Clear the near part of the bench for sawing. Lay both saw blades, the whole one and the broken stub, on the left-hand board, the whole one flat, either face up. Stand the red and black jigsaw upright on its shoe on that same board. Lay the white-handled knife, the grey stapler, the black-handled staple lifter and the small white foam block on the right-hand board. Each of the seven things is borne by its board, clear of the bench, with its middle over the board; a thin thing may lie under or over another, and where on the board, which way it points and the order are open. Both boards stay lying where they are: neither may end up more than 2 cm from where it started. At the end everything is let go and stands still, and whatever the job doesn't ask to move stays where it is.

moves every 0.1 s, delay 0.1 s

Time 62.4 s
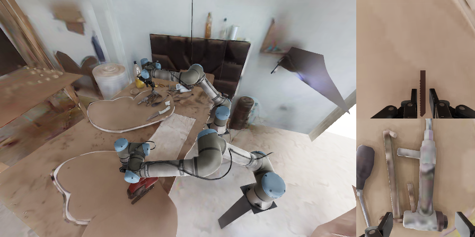C545 R421714574503600504424500565087 L417746353499600496586503551022

L500495500
L500490500
L501483504
L502478508
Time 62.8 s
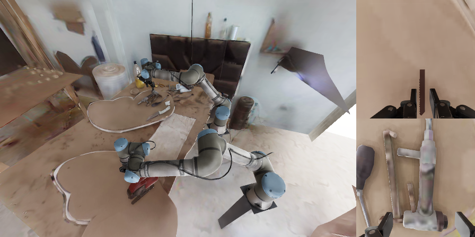C545 R421714574503600504424500565087 L417745353499600496586503551022

L502484507
L501491504
L499497500
L499498500
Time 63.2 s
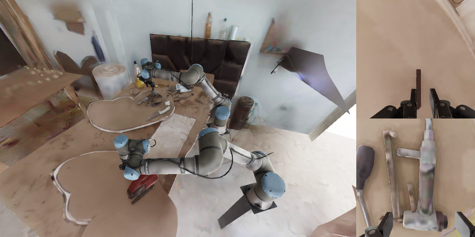C545 R421714574503600504424500565087 L417741355499600496586503551022

L499498500
hold
hold
hold
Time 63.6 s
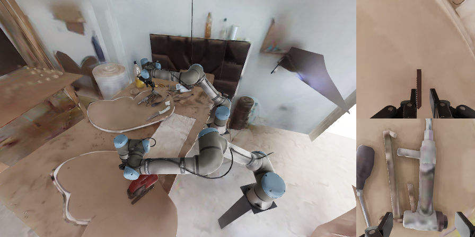C545 R421714574503600504424500565087 L417740355499600496586503551022

hold
L500501508
L501503531501498502500
L504507565502495503500
L510512599503492505500
L518515624504491505500
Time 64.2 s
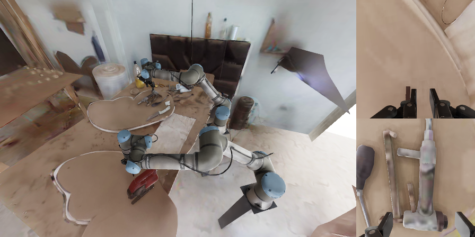C545 R421714574503600504424500565087 L418741369496600497584505555022

L528516642505490506500
L539517651507490505500
L529512599505493503500
L536512597506493502500
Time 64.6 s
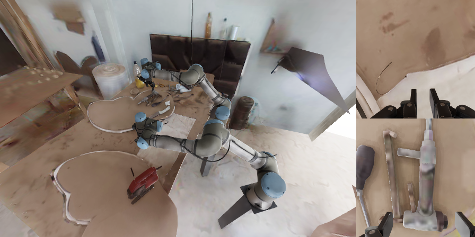C545 R421714574503600504424500565087 L428745418489599503576506565022

L545512602506492502500
L541511592505494502500
L541510580505495501500
L542510573505495501500
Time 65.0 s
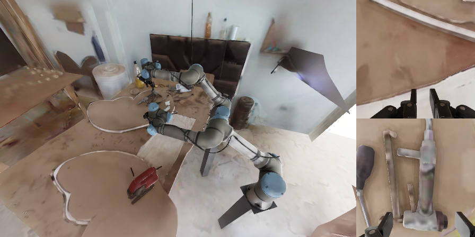C545 R421714574503600504424500565087 L441748450486599509570504571022

L552511586506494501500
L535508553504496500500
L516506523
L504503506
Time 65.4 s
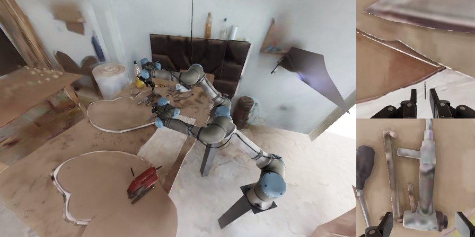C545 R421714574503600504424500565087 L454750473484598513566501575022

L501503501
L501503500
L501503500
L501503500
L500502500
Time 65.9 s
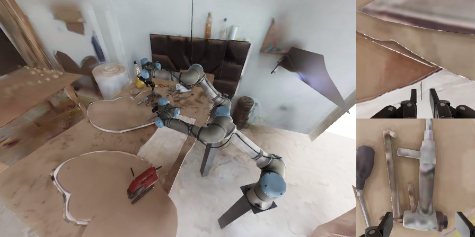C545 R421714574503600504424500565087 L455750475485598514566500575022

hold
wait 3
L500502500
L499504499
L499505499
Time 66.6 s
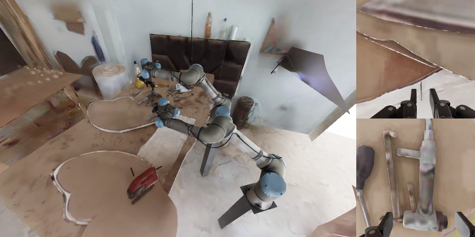C545 R421714574503600504424500565087 L455751475485598514566500575022

L499505499
L500505498
L500505499
L500504499
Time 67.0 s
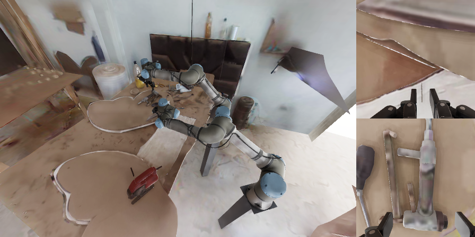C545 R421714574503600504424500565087 L455753474485598514566500575022

L499502500
L499502499
L499503499
L500504499
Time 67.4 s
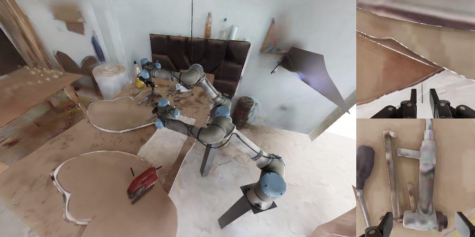C545 R421714574503600504424500565087 L455753474485598514566500575022

L500504499
L500504499
L500503499
L499503500
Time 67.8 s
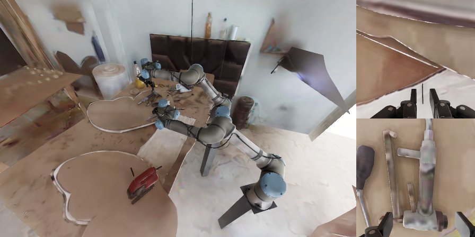C545 R421714574503600504424500565087 L455755474485598514566500575022

L500503500
L499503500
L500502499
hold
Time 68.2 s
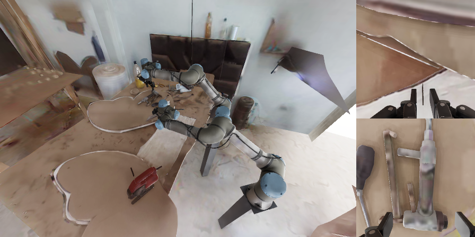C545 R421714574503600504424500565087 L455756474485598514566500575022

hold
hold
hold
hold
L500500499499500500479
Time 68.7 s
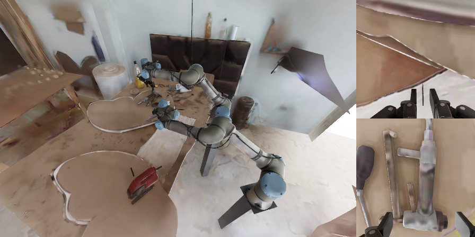C545 R421714574503600504424500565087 L455756474485598514566500575022

L500500499499500500479
L500500499500500500481
hold
hold
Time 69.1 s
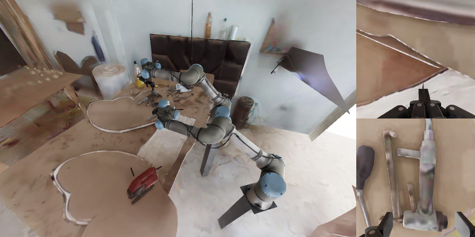C545 R421714574503600504424500565087 L455756474485598513566500575001

hold
L500497500
L500494500
L500488500
L500482500
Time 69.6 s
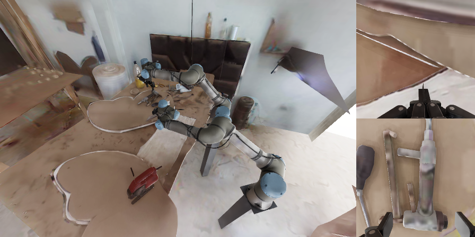C545 R421714574503600504424500565087 L455755474485598514566500575001

L498477497
L497477493
L496484494
L498492496
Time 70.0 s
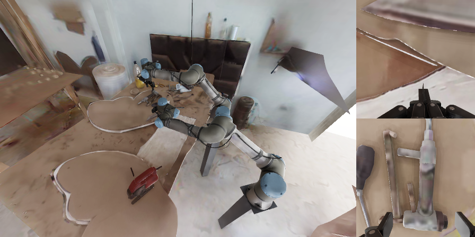C545 R421714574503600504424500565087 L455749473485598514566500575001

L500498499
hold
L499497500
L499497500
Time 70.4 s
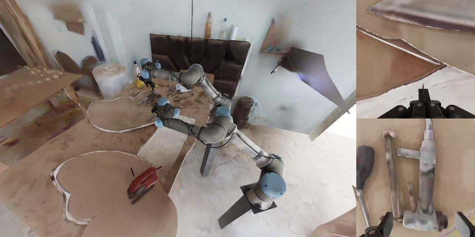C545 R421714574503600504424500565087 L455749472485598514566500575001

L499498500
hold
hold
L486498479499498500499
L453493423499492501499
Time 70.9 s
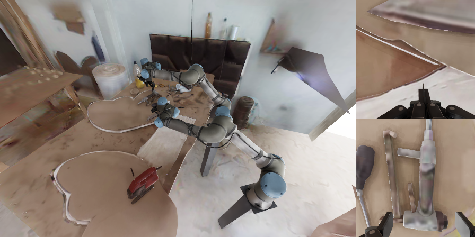C545 R421714574503600504424500565087 L454748472485598514566500575001

L420487349498485501499
L437489377499488501499
L443488350499486501499
L454489331498484501499
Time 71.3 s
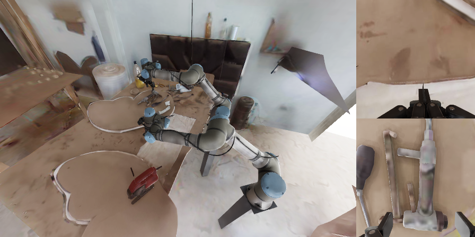C545 R421714574503600504424500565087 L433744431482598510555502584001

L461490346498485501499
L480491376499488501499
L493496418500492500499
L495497430500493500499
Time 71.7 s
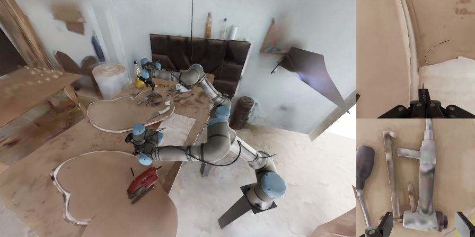C545 R421714574503600504424500565087 L422741381480598505540504592001

L499498483
hold
hold
hold
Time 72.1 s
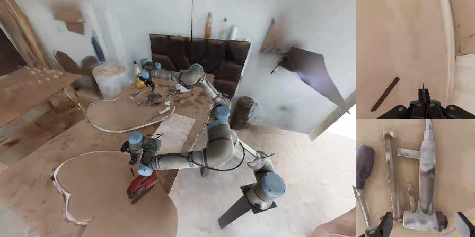C545 R421714574503600504424500565087 L421741370479598504536504593001

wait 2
L500506500
L500512500
L500514500
L500514500
L500510500
L500509500
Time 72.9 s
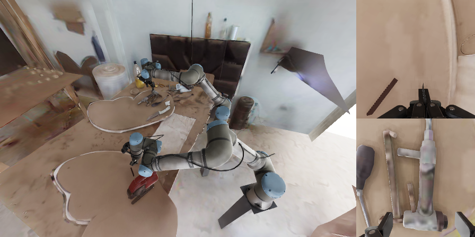C545 R421714574503600504424500565087 L421744370479598504536504593001

L501506500500500499519
L501505500500500499519
L501503500500500500517
L500502500500500500505
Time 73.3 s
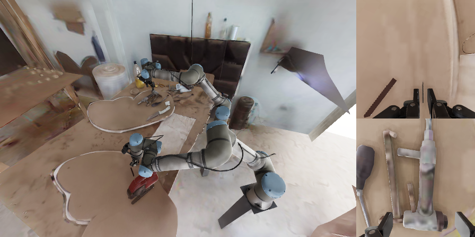C545 R421714574503600504424500565087 L421745370480598504536504593018

L500498500500500500540
L499492500500500500540
L500486500500500500540
L499478500500500500540
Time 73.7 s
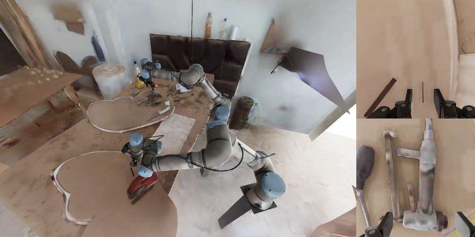C545 R421714574503600504424500565087 L421745370480598504536504593040

L499471500500500500540
L499468500500500501529
L500470500500500501517
L500475500500500501505
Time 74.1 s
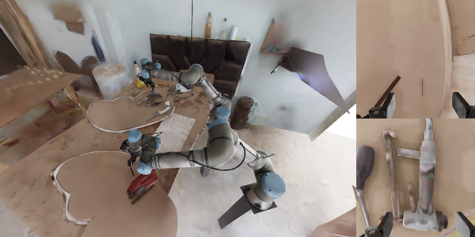C545 R421714574503600504424500565087 L421735370480598504536504593085

L500485500
L499493500
L499498500
hold
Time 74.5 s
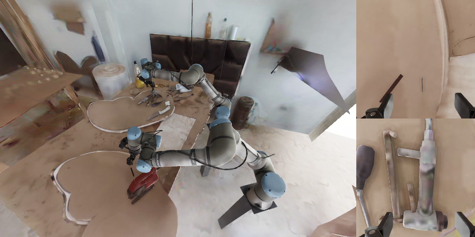C545 R421714574503600504424500565087 L421731370479598504536504593087

hold
hold
hold
hold
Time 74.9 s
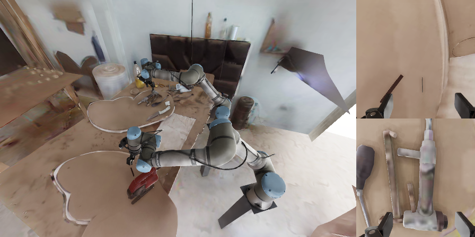C545 R421714574503600504424500565087 L421730370479598504536504593087

hold
hold
hold
hold
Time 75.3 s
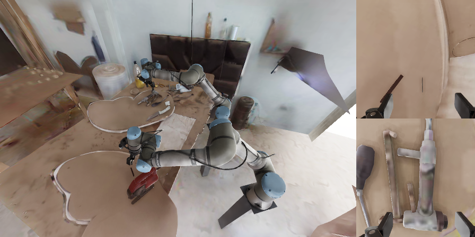C545 R421714574503600504424500565087 L421730370479598504536504593087

hold
hold
hold
hold
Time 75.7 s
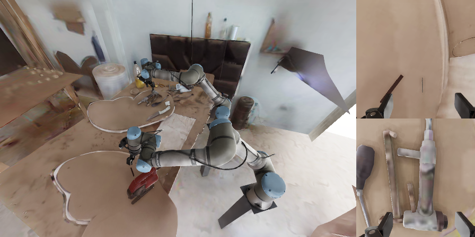C545 R421714574503600504424500565087 L421730370479598504536504593087

done
